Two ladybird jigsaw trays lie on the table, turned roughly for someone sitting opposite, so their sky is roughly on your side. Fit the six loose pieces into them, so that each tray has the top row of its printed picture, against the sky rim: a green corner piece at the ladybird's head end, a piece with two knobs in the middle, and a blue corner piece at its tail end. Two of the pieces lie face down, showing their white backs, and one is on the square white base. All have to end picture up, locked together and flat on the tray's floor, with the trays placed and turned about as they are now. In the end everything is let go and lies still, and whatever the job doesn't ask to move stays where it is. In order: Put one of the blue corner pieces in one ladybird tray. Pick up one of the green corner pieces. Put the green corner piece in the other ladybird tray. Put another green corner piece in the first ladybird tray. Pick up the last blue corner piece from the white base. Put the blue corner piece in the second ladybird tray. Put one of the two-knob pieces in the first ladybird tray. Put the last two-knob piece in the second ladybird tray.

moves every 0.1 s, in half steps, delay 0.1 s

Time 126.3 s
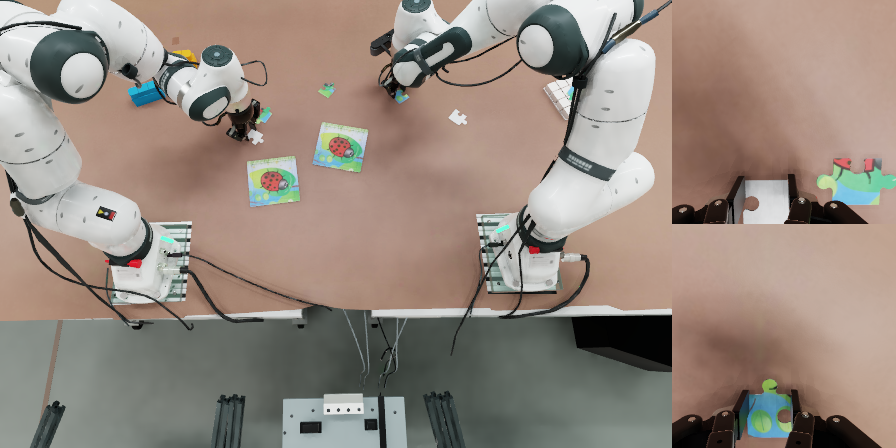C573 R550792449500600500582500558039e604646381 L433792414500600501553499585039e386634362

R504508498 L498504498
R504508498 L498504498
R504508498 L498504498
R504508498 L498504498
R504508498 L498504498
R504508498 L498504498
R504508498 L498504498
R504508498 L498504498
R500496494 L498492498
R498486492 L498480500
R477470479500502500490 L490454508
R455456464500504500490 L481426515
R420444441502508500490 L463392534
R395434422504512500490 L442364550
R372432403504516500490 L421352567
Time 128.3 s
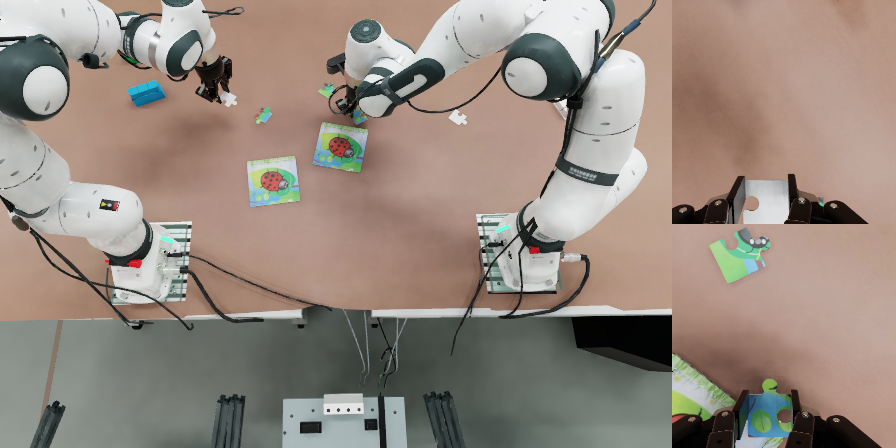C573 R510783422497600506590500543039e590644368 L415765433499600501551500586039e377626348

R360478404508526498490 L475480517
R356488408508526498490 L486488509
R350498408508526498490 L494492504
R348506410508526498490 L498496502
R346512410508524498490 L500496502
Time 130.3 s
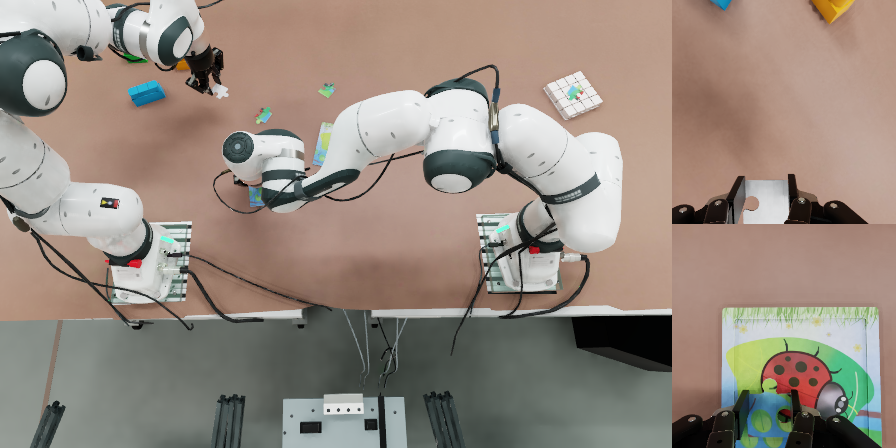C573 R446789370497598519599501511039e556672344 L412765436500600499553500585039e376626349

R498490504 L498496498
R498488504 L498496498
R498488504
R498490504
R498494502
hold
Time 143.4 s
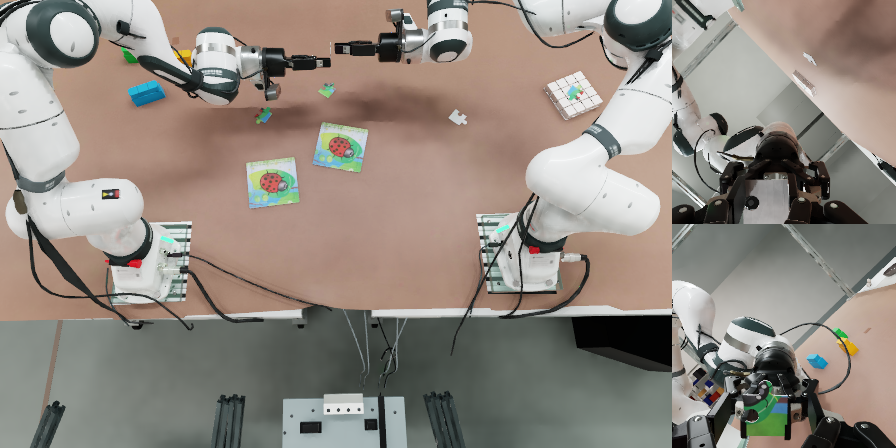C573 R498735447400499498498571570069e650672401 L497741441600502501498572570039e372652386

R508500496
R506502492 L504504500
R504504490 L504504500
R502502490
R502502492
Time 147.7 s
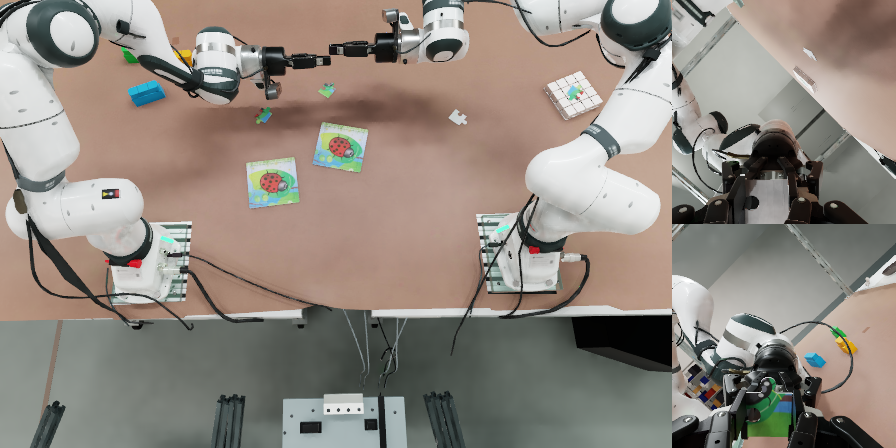C573 R495736446400501498499570572043e647671402 L498741441600501501499571570039e371653386

R500496500500500502487
R500496500500500500490
R500496500500500500490
R500496500500500500490
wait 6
L500500496498500500519
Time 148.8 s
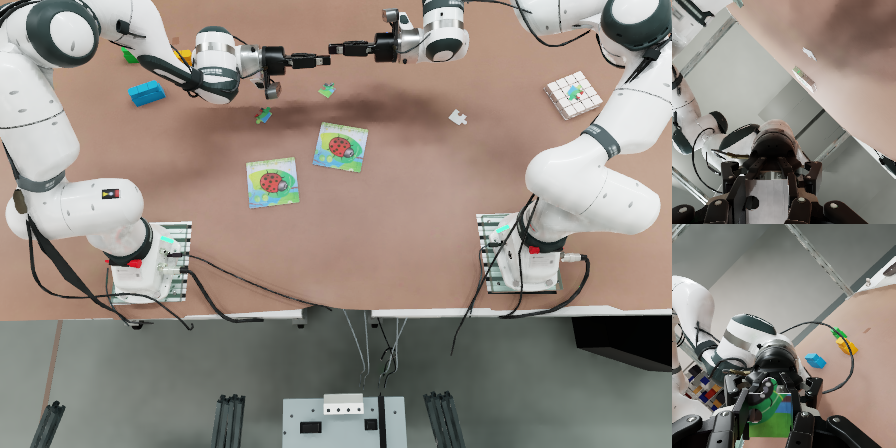C573 R495735446400500498499570572039e647671402 L497741442600501502498571570039e371653386

L500500496498500500519
R502498500 L500502496500500500519
R504502500 L498500498500500500507
R508508500 L496498504
R508510500 L496498506
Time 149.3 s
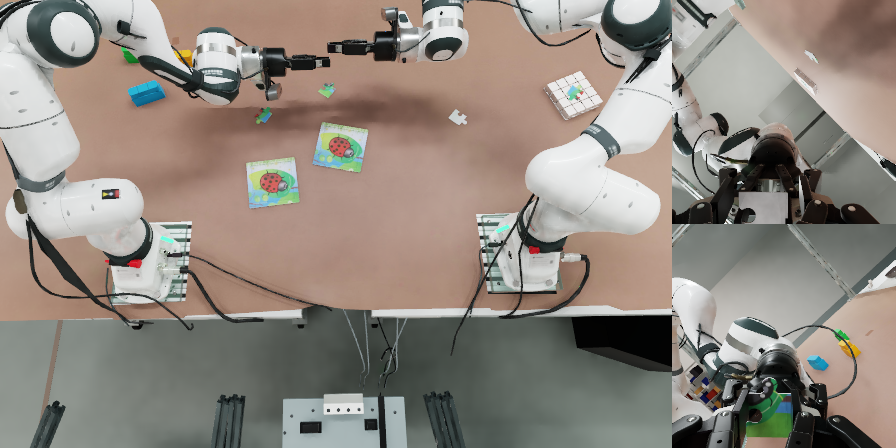C573 R495734446400500498498570572039e648671402 L498741440600501501499572570057e372653386

R512510498 L492498506
R516510497498498498490 L490498506
R529518487489494480490 L482500505504498502500
R539524480480490461490 L472502507508498502500
R548542460471486431490 L462508508520500509500
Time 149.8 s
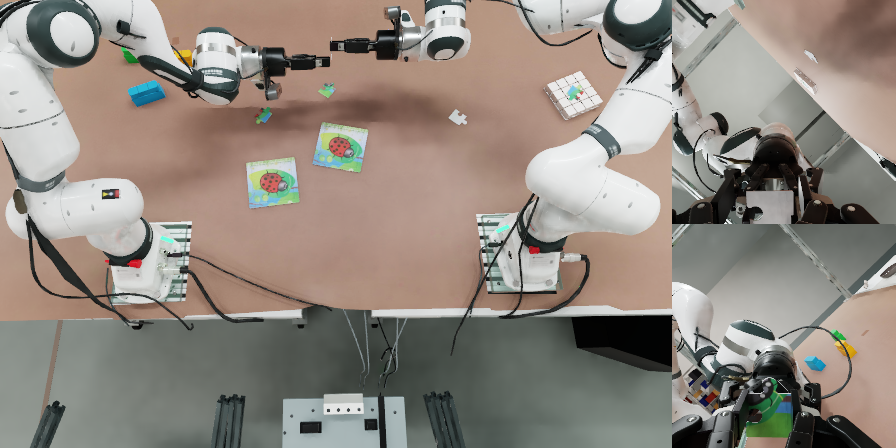C573 R497735447400502499500574567039e646667399 L497741441600501501498571570057e371652386

R554554444466484407490 L456514508529500515500
R551566428466490393490 L457528512547502524500
R541556438478496401490 L470522509539502520500
R535558437482500401490 L474530511547504522500
R534542453489502417490 L484524505535504515500
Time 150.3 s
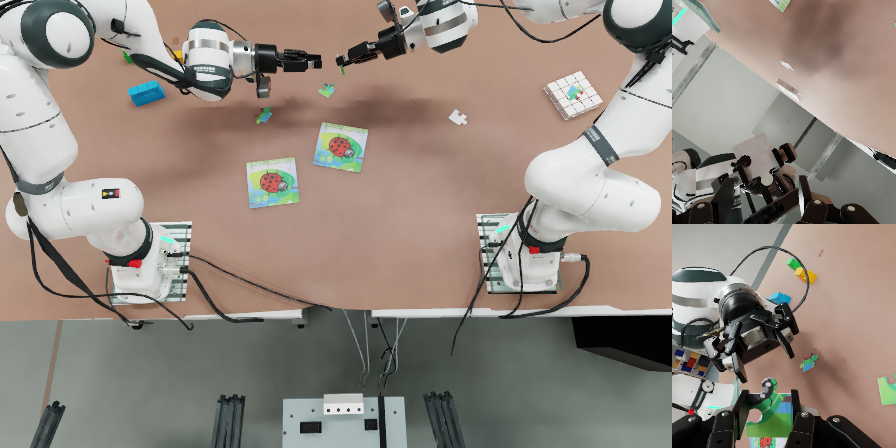C573 R502745438412545486534581548039e634649389 L491745443599512501492556582057e371649383

R534556453489510417490 L492542510549508524500
R534548463493514430490 L498534506539508520500
R532556459493518428490 L501546514553512526500
R528546463495518434490 L505532516541510520500
R526550459499524432490 L511548526559516528500
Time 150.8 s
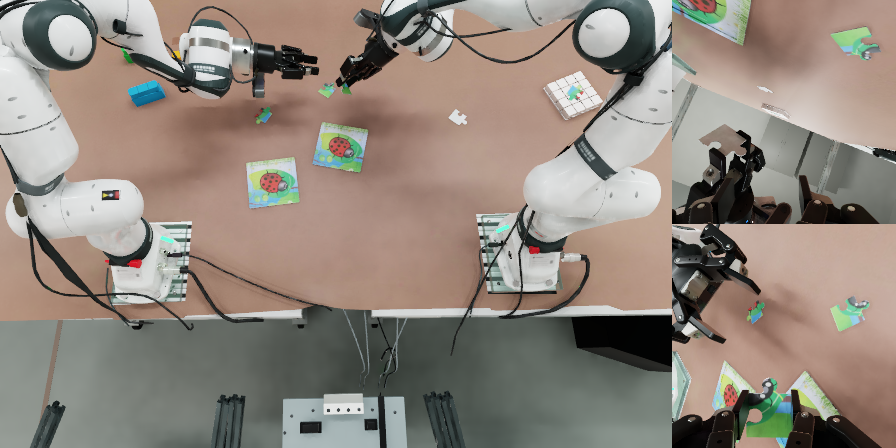C573 R505755429436575483566565538039e617638376 L489751444597524501490535593057e373648382

R521536465504524440490 L511538520545514522500
R518538459507526438490 L515554527561522531500
R519528465508526444490 L513540521545516522500
R518536457514532443490 L519558527563528531500
R517524467516526455490 L515546521547522522500
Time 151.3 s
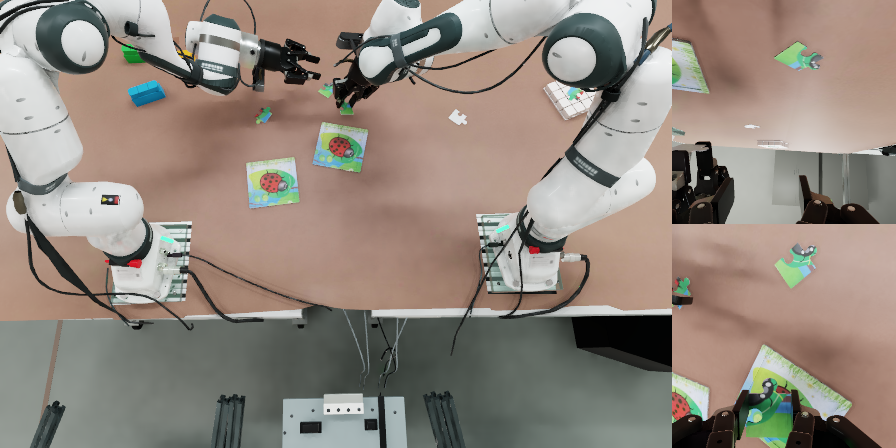C573 R506768419470595489592532522039e603637369 L490758447591542501499501600057e380648381

R516532459518532449490 L521564527563532533500
R515520469518526459490 L519554523545526524500
R514532463528534457490 L523570525559540532500
R506542458536538457490 L527584527570554541500
R503534470531532467490 L523576527557544532500
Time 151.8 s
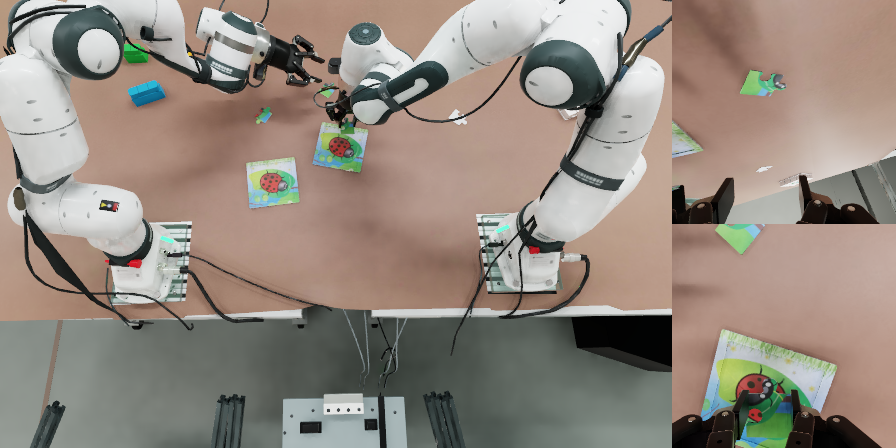C573 R509776409496600503600504503039e593638361 L491766450579561500524469592057e387649380

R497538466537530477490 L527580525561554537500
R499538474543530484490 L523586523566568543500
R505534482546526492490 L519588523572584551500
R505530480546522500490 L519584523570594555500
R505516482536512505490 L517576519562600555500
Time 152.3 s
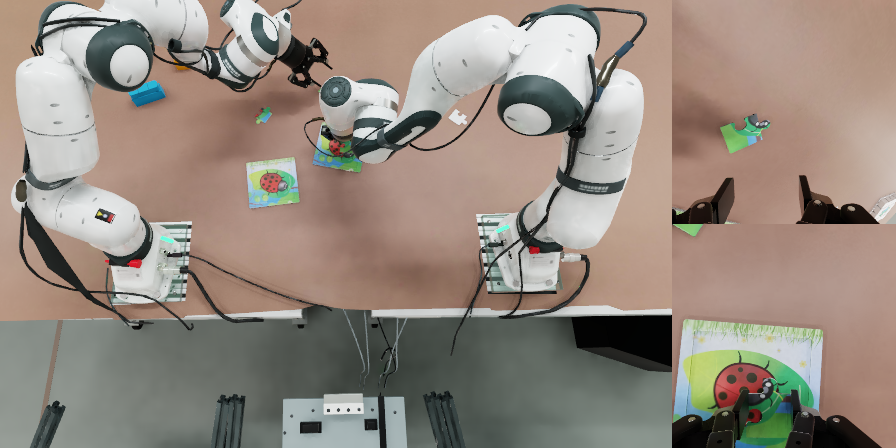C573 R509785400510596524598494483039e584640353 L494775452557582501570451553057e399653378

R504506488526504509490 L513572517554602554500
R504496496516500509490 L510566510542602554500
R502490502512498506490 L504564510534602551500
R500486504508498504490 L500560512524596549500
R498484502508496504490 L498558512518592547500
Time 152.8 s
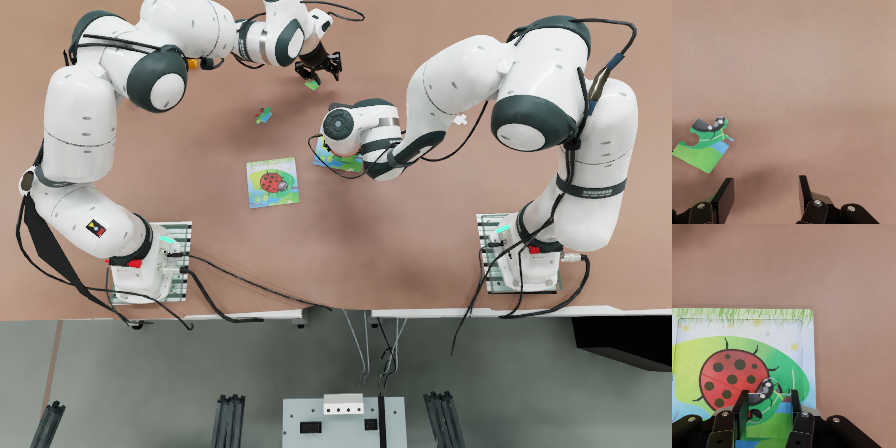C573 R511789396510594531598497479039e581640349 L496781453526596502596474488057e411658374

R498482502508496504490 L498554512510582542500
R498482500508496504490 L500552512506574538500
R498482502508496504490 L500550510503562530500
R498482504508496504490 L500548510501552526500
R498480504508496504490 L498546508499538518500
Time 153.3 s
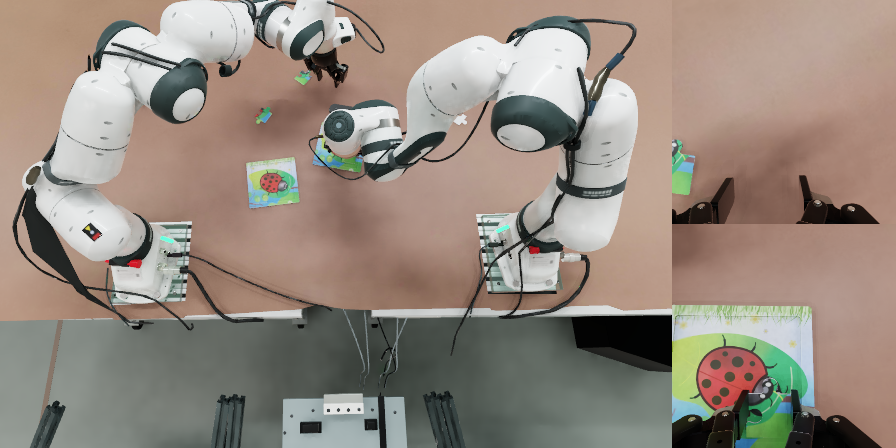C573 R511789396509595531598497479039e581640348 L496783453507600502587494451057e417664374

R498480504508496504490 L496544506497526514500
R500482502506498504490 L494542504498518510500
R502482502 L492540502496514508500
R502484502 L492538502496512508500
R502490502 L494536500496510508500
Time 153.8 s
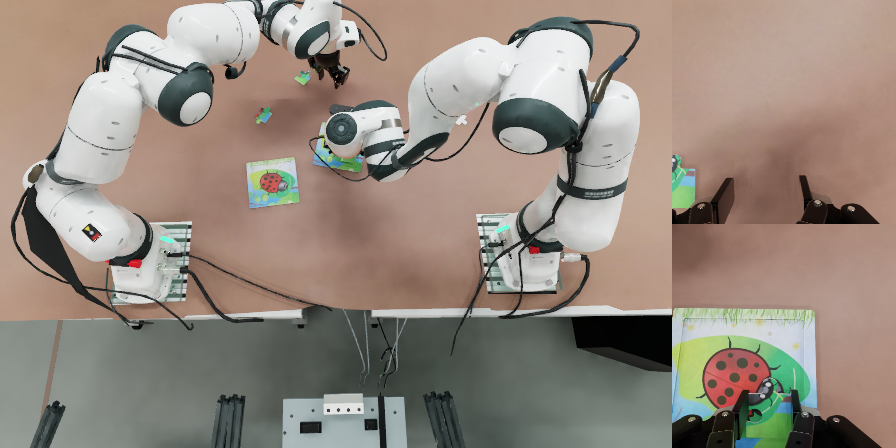C573 R510788396507594534598500480039e581640347 L496784454503600502582498443057e419667375

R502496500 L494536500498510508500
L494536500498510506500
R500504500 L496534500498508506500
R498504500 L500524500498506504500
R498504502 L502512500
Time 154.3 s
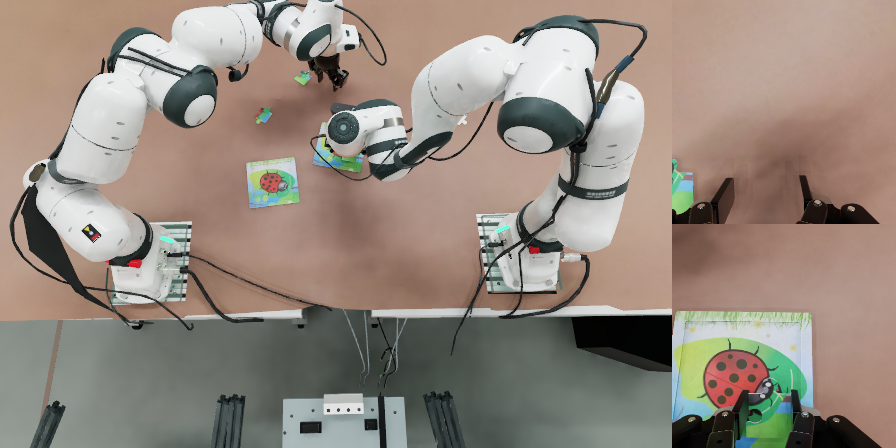C573 R511786396507594534598500480039e582639347 L495788454501600500580500440057e420670375

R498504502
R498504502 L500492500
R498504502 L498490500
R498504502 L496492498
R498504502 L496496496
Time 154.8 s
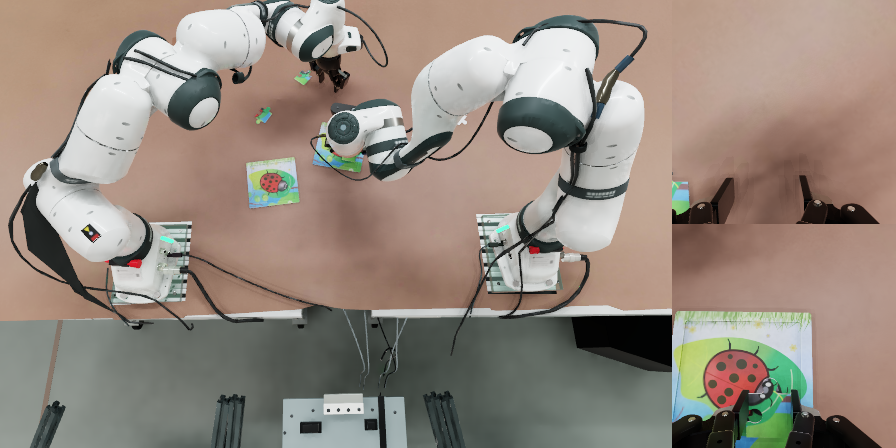C573 R511786396507594534598500480039e582639347 L496789455500600500579500439057e421672376

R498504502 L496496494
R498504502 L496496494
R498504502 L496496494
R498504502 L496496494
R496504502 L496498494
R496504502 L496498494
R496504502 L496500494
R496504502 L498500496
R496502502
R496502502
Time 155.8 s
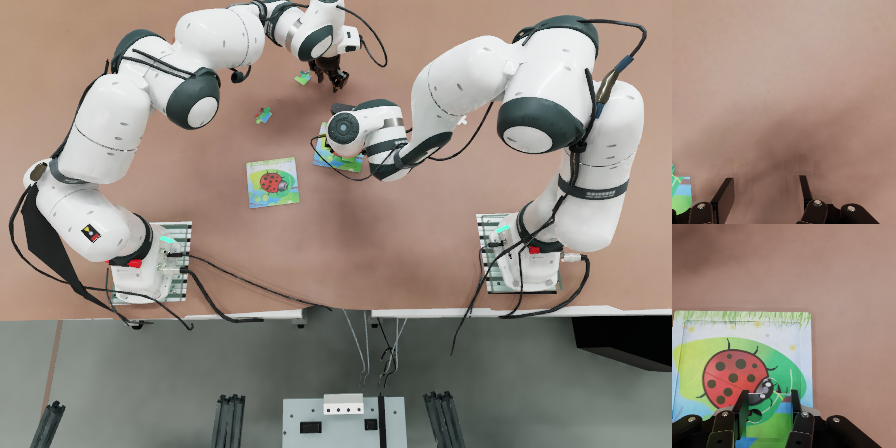C573 R511786396507594534598500480039e582639347 L495789454499600500579500439057e421671375

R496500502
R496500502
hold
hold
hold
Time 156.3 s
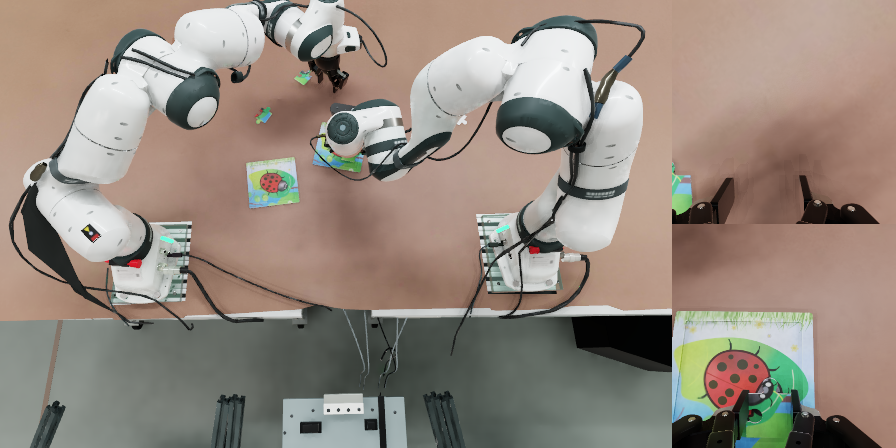C573 R511787396507594535598500480039e582639347 L495789454499600500579500439057e420671375

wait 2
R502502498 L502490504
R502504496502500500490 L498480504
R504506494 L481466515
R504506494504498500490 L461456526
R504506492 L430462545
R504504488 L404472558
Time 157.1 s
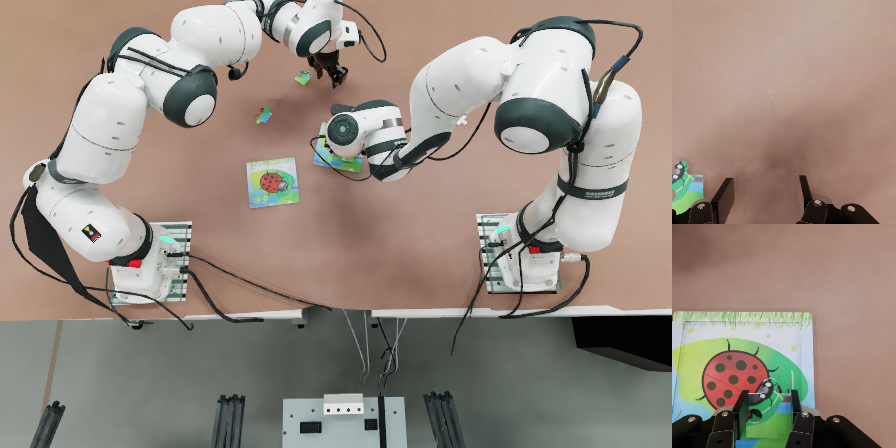C573 R511787396507593535598500480039e581639347 L493785457501600501580500439057e419669376

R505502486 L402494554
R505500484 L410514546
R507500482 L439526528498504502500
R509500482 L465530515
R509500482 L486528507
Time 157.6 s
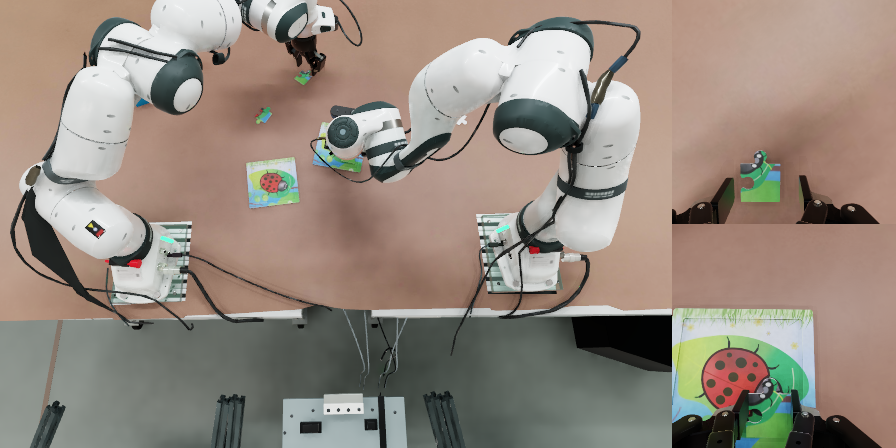C573 R510788396507593536598501480039e581640347 L477785467500600500580500439057e413666379

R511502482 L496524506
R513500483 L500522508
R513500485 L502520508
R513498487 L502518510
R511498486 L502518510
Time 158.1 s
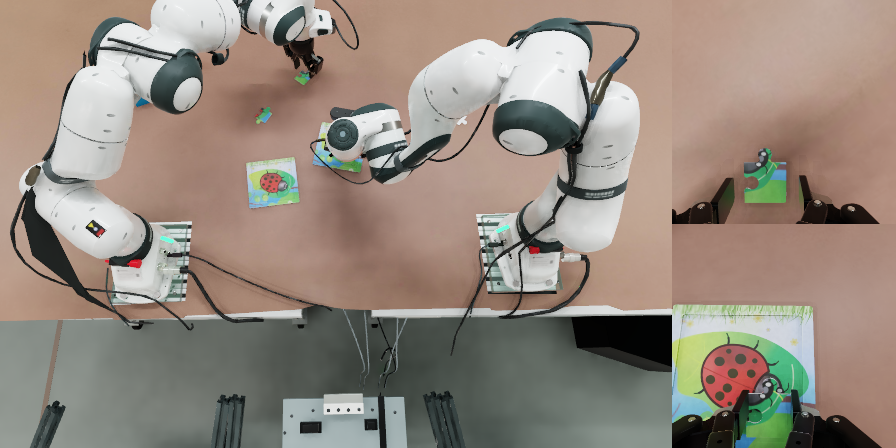C573 R511788395507593536598501480039e581640347 L476787466500600500579500439057e412667380

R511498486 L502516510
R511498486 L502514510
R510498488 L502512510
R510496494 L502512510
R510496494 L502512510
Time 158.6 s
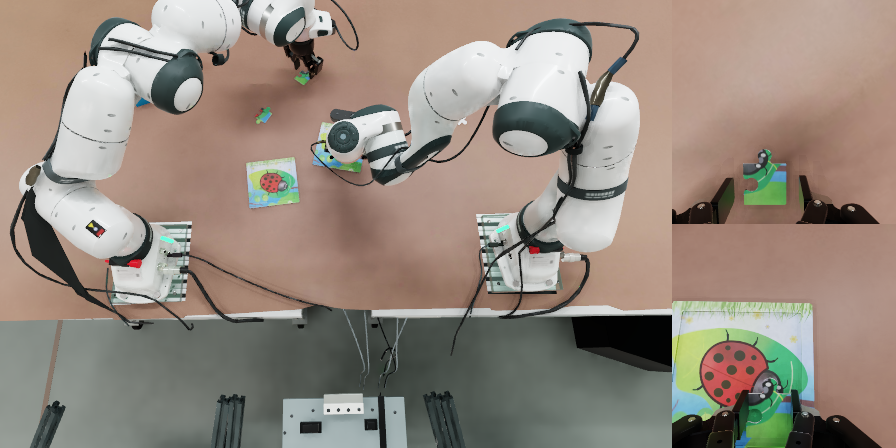C573 R511789394506593536598501481039e581640346 L476788466500600500579500439057e413667380

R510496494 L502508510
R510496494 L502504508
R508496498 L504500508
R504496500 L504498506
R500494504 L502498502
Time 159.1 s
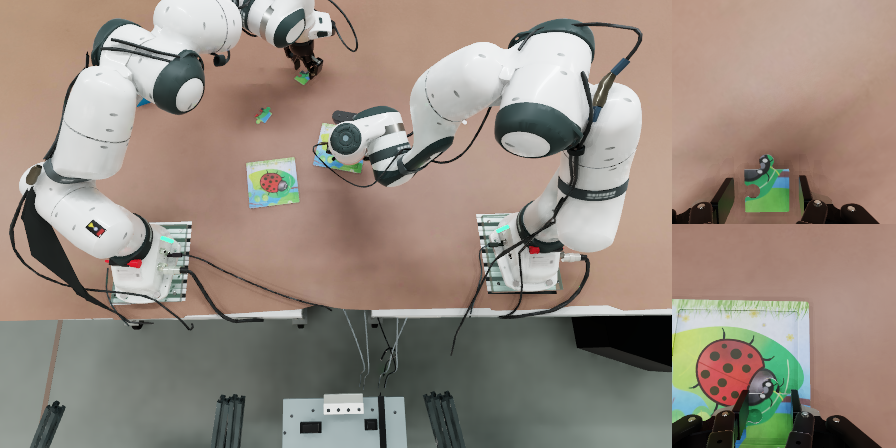C573 R512789393507593536598500481039e581639345 L476789467500600501579500438057e413668381

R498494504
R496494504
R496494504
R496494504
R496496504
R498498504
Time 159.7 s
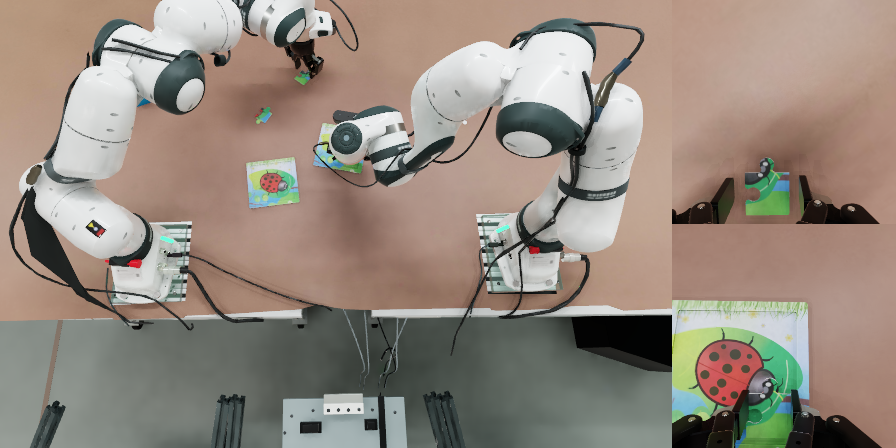C573 R512788393506593536598501481039e581639345 L476789468500600501579500438057e413669381

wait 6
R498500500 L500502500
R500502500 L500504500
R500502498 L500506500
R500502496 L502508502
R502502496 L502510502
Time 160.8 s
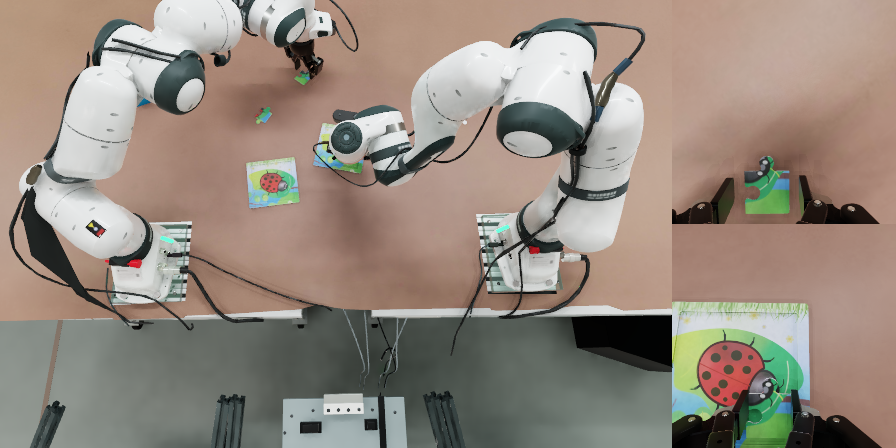C573 R512788393506593536598501481039e582639345 L476789467500600500579500438057e413669381

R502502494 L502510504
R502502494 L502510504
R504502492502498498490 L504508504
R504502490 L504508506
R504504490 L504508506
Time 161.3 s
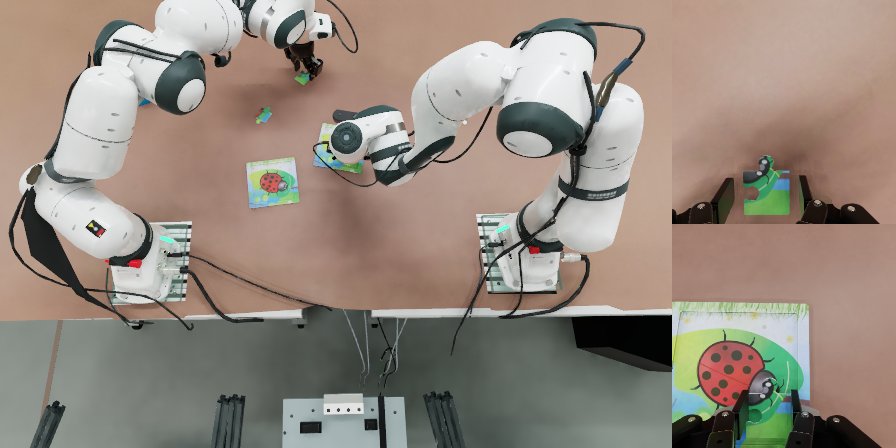C573 R512788393506593536598501481039e582639345 L476791467499600500579500438057e413669381

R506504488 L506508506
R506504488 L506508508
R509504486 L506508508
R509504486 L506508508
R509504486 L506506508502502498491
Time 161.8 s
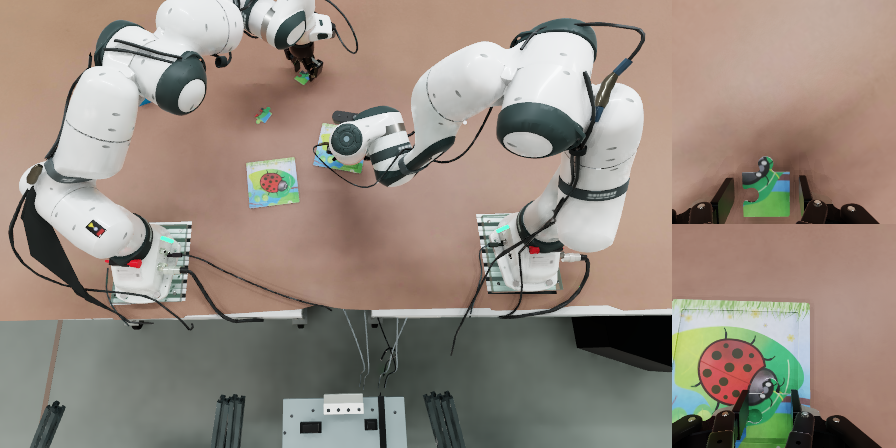C573 R512788393506593537598501482039e581639345 L476791467499600499579500438057e413670381

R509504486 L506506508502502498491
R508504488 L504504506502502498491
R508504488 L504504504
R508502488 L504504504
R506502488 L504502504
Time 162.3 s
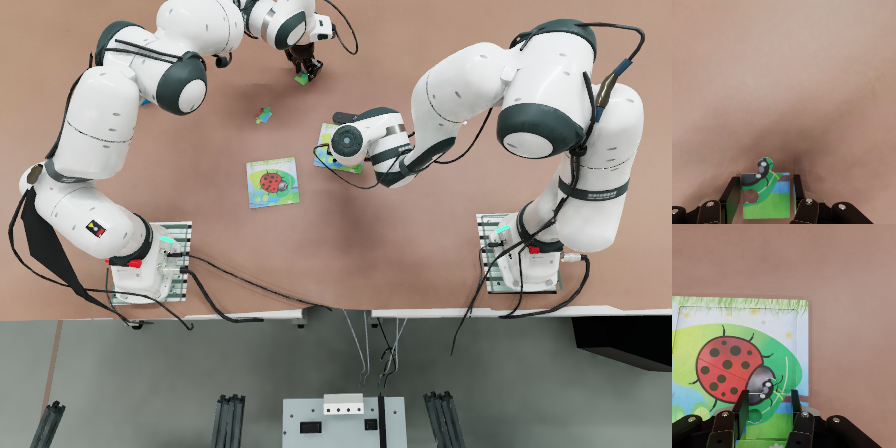C573 R512789392506593537598500482039e581639345 L476792467499600499578500438047e413670381

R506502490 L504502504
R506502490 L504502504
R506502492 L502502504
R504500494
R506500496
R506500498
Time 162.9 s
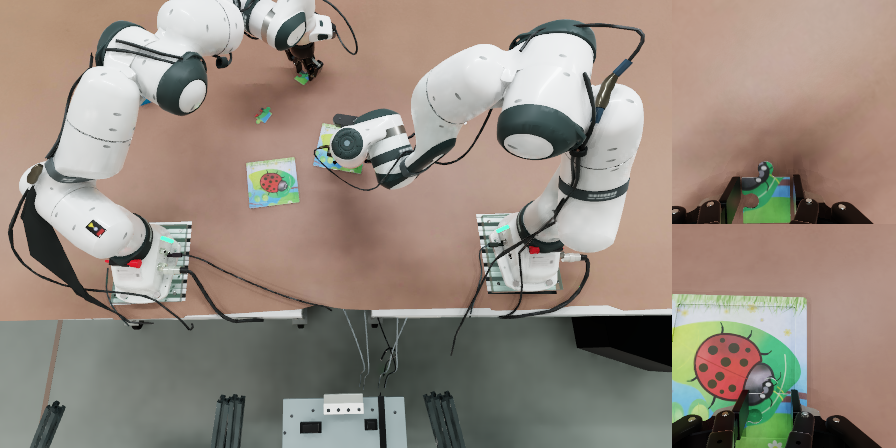C573 R513789391506593537598501482039e581639344 L476792467500600500578500438047e413671381

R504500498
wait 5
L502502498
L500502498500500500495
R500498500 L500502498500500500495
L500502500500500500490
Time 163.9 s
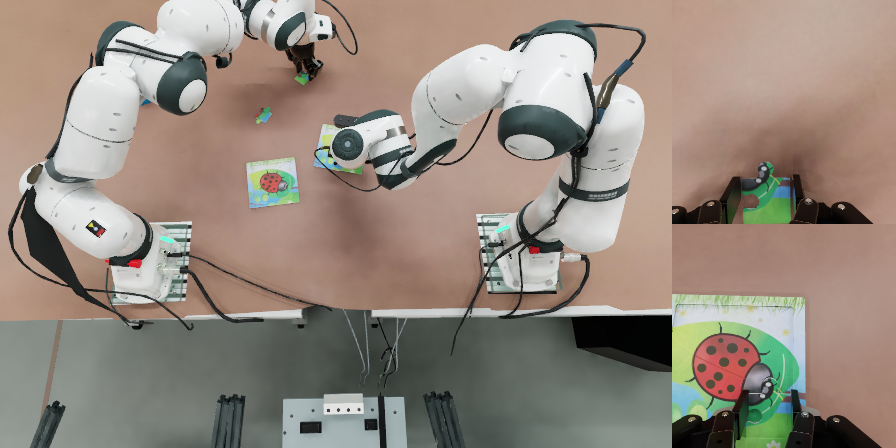C573 R513789390507593537598500482039e581638344 L476792467500600500578500437043e413671381

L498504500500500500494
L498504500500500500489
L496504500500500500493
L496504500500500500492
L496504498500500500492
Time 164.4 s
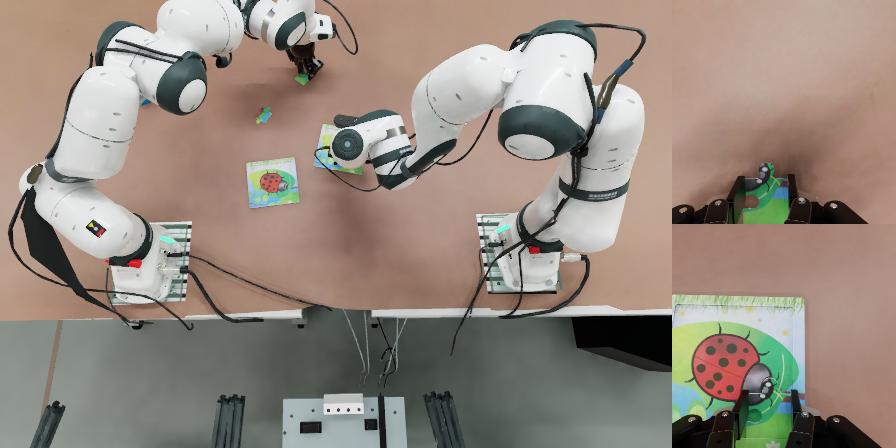C573 R513788391507593537598500482039e581638344 L476792468501600500578500438039e413669381

L498506498
L498504498
L498504498
L498504498
L498504498
L498504498
L498504498
L498504498
L496494494
R500502498 L496482492
L489466470502492500490
L482448447502488500490
L472436403504478502490
L463426366506468502490
R500502498 L453426328510458502490
L440430303512454504490
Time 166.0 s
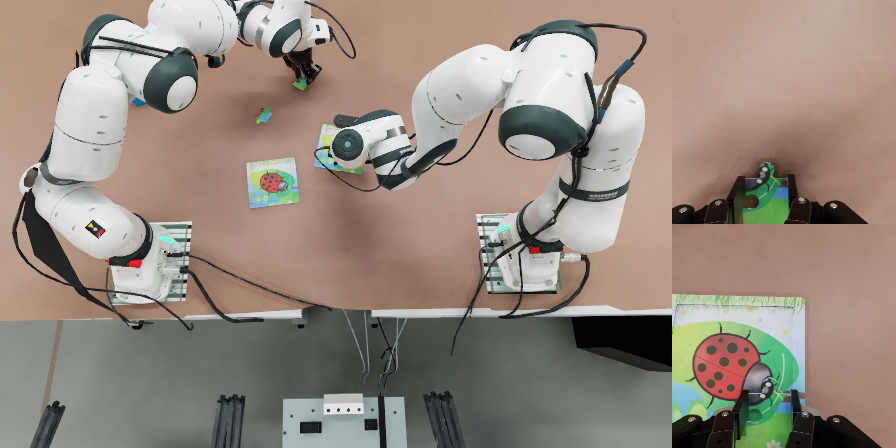C573 R513789390507593537598500482039e582638344 L475789458502600502583500444039e411660376

L426442291514450505490
R500502496 L421450289514446503490
L422458293516444501490
L424466297516442499490
L432472301516444495490
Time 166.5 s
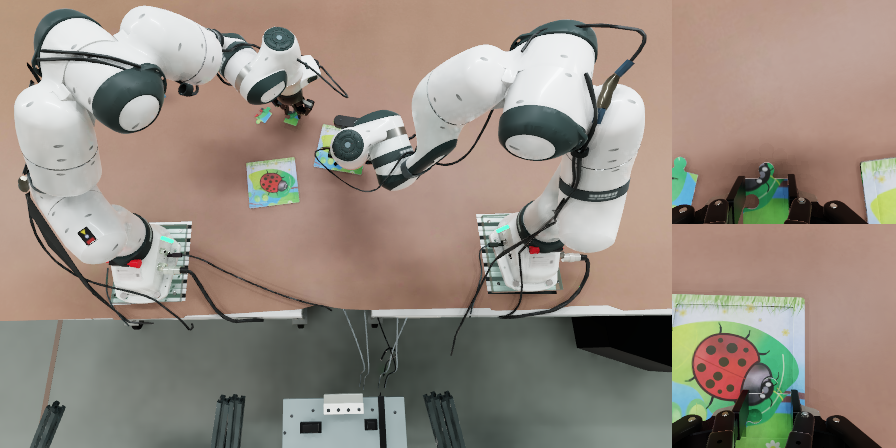C573 R513789390507593537598500482039e582638344 L466784419498599511597504475039e406639354

L440478303514444493490
L450486312514450493490
L459490320512452492490
L474494351510460490490
L487498381508464490490
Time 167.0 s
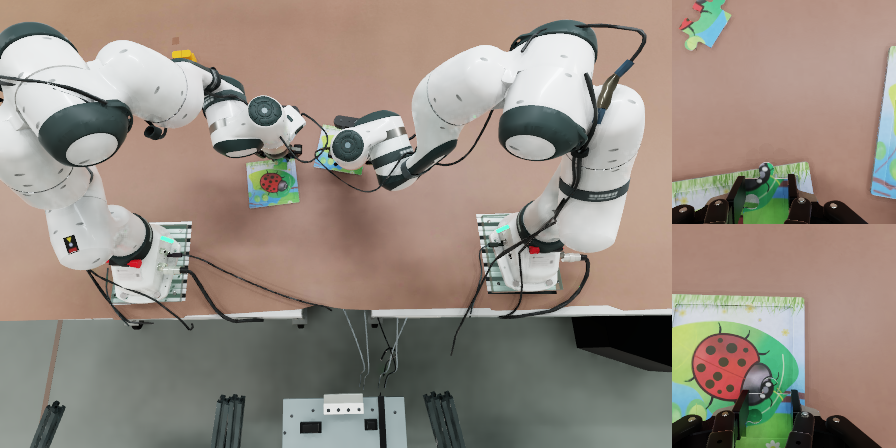C573 R513789390507593537598500482039e582638344 L459786386496598518600504500039e402630339

L497498424506474492490
L506498454506480494490
L511492478504486496490
L512490490504488496490
L510490498504490496490
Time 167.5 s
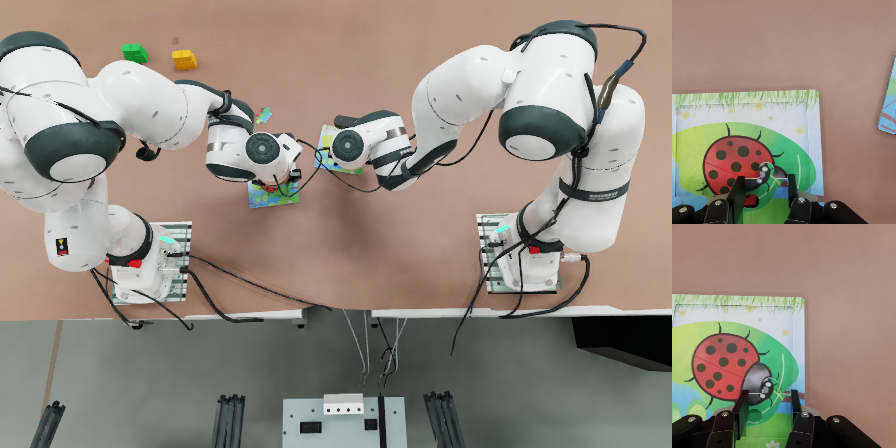C573 R513789390507593537598500482039e582638344 L459789371497598520599501511039e402629334

L508492500504492498490
L508492502504492498490
L508492504504492498490
L506492506504492498490
L506492506504492498490
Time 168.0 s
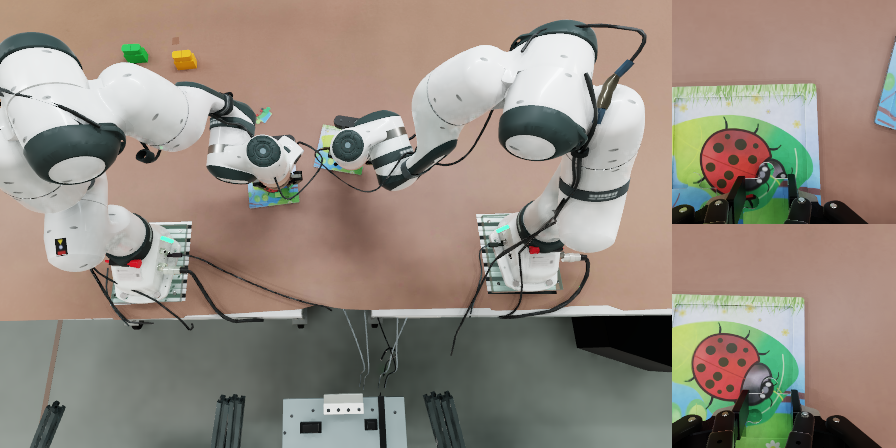C573 R513789390507593537598500482039e582638344 L460789369497598520599500511039e402629333

L506492508504492498490
L506492508504492498490
L506492508504494498490
L506492508
L504494506
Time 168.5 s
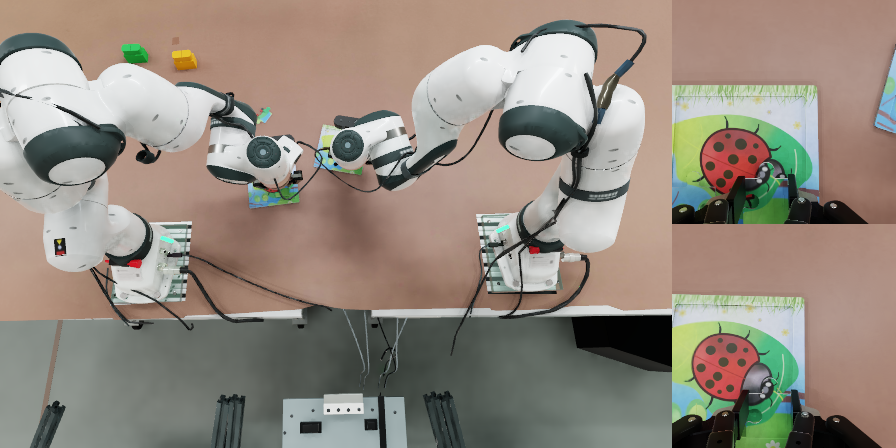C573 R513789390507593537598500482039e582638344 L460788370497598521599500514039e402629333

L502496504
hold
hold
hold
hold
R500500500500500500514 L500500500
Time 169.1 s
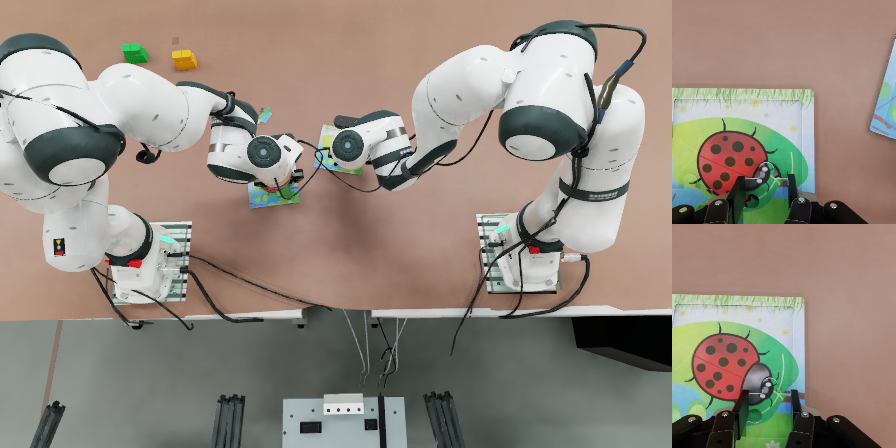C573 R513789390507593537598500482039e582638344 L461788370498598522599499515039e402629332

R500500500500500500511 L502502500498500502490
R500500500500500500511 L506504498
L508506498496500500490
L508508494
L508510490
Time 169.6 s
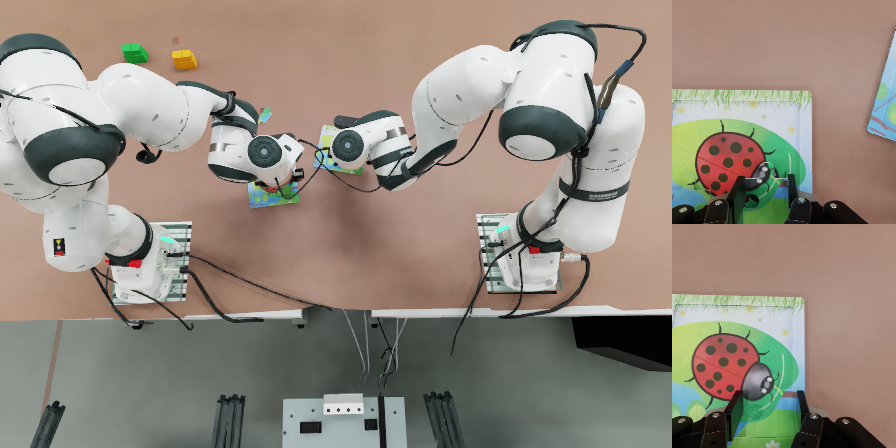C573 R513789390507593537598500482050e582638344 L461787371498597522599499515039e402629332

L508510488
L510512488
L510512488
L508514488
L506514490
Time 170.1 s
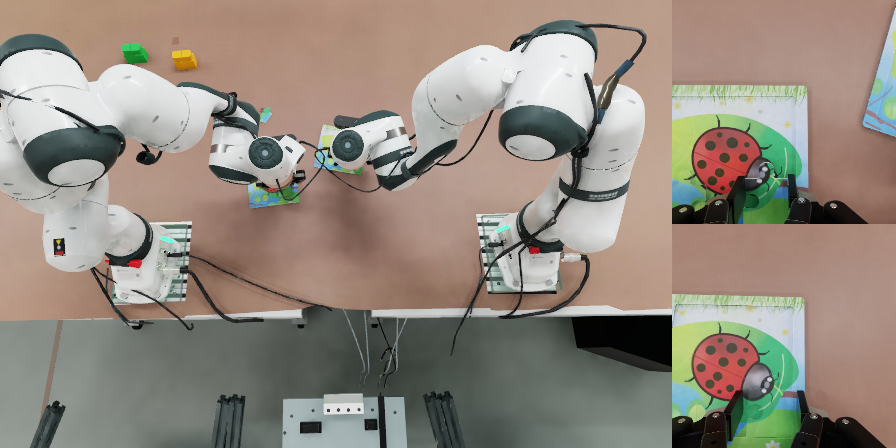C573 R513789390507593537598500482050e582638344 L462787369499598522599498514039e402629332

L504514492
L504514494
L506512494
L504512496
L502508500
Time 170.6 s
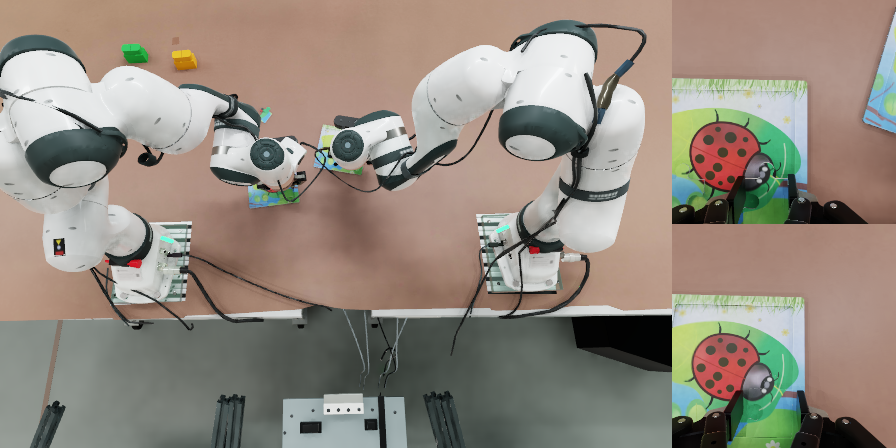C573 R513789390507593537598500482050e582638344 L463788368498598521599499515039e403630332

L500504504
L500500506
L500498504
hold
L500496498
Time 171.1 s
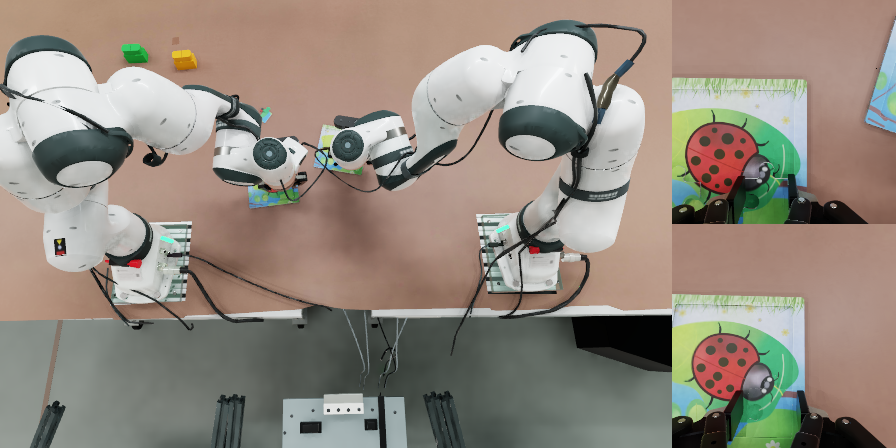C573 R513789390507593537598500482050e582638344 L463789369497598520599500515039e404631333

L502496496
L500496496
L500496496
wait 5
L498498498
L498498498
L498498498
L498498498
L498498498
L498498498
R502490502
R504480504 L500498496
R523462513496496498500
